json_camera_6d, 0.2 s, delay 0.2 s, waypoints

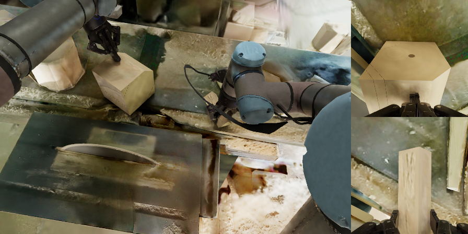R 163 3 862, -5 51 86, 94 -26 21, 51. L -193 -195 812, 40 72 57, 61 -68 42, 1. Camera 760, 5 -50 -87
{"right": {"position": [0.163, 0.003, 0.862], "rotation": [-0.334, -0.820, 0.464, 0.941, -0.262, 0.215], "gripper": 0.051}, "left": {"position": [-0.193, -0.195, 0.812], "rotation": [-0.683, -0.178, 0.709, 0.608, -0.676, 0.416], "gripper": 0.001}}

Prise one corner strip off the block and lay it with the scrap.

{"right": {"position": [0.167, 0.008, 0.859], "rotation": [-0.320, -0.830, 0.458, 0.946, -0.255, 0.199], "gripper": 0.012}, "left": {"position": [-0.194, -0.193, 0.813], "rotation": [-0.684, -0.178, 0.707, 0.609, -0.672, 0.421], "gripper": 0.000}}
